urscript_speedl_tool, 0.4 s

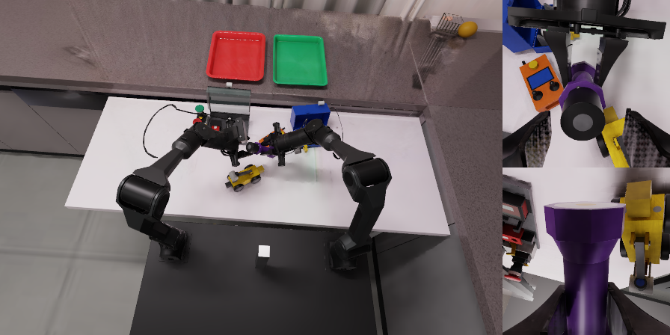R 67 859 515, -74 67 8, 11 23 -97, 30. L 6 798 490, 69 68 24, 16 18 -97, 55. Camera 995, 2 89 46, 100 -2 0

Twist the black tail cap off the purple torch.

speedl(in_tool([0.000, 0.000, 0.000, 0.00, 0.00, 0.00]), a=5) # right
rq_move(255) # right
speedl(in_tool([0.000, 0.000, 0.026, 0.00, 0.00, 0.00]), a=5) # left
rq_move(113) # left
